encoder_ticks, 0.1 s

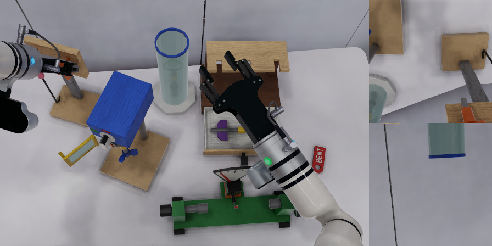R joints 10 104 50 97 71 24 -43, 466 -54 351, 87 47 17, -48 88 0, 44. L joints -79 -65 -7 -48 -132 38 15, 574 235 229, 47 -19 -86, 38 92 0, 32. Camera 133 33 914, 39 -4 -92, -9 -100 0
2163,3237,2619,3157,2856,2318,1564,44,1155,1312,1972,1497,551,2484,2223,32

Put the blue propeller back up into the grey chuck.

2163,3237,2619,3157,2856,2318,1564,45,1155,1312,1972,1497,551,2484,2223,23
